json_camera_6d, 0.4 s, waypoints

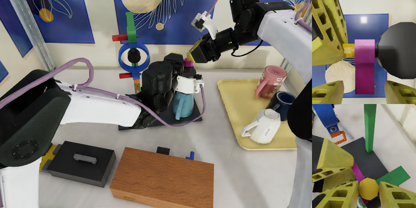R 111 -157 623, -76 18 63, 38 -66 65, 21. L 68 -129 636, 34 -67 67, 0 71 71, 44. Camera 606, -1 -70 -71
{"right": {"position": [0.111, -0.157, 0.623], "rotation": [-0.532, -0.730, -0.430, 0.381, -0.660, 0.648], "gripper": 0.021}, "left": {"position": [0.068, -0.129, 0.636], "rotation": [0.942, 0.240, -0.237, -0.002, 0.706, 0.708], "gripper": 0.044}}

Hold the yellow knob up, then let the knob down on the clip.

{"right": {"position": [0.111, -0.157, 0.623], "rotation": [-0.543, -0.722, -0.428, 0.377, -0.665, 0.644], "gripper": 0.008}, "left": {"position": [0.062, -0.119, 0.623], "rotation": [0.942, 0.233, -0.242, 0.008, 0.704, 0.710], "gripper": 0.044}}
